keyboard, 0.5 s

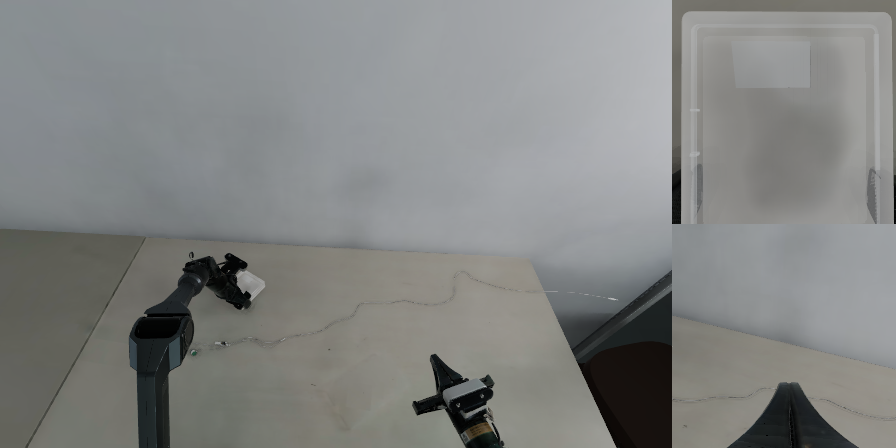R 231 707 289, -29 12 95, 95 -5 30, 0. L -282 946 583, 18 96 23, 83 -2 -56, 94. Camera 964, 2 72 69, 100 -3 0

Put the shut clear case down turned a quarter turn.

L> f3 x7
